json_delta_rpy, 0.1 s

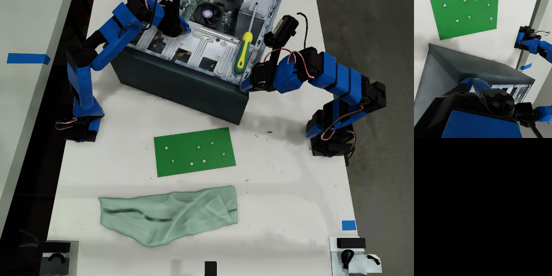R 35 -66 183, 8 64 -76, -15 76 63, 0. L 212 67 166, 44 -51 -74, -86 -47 -18, 5. Camera -266 5 678, 34 -2 -94, 5 -100 4

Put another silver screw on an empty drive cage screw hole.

{"left": {"position": {"x": 0.6, "y": 0.3, "z": -1.7}, "grip": 0.00}}
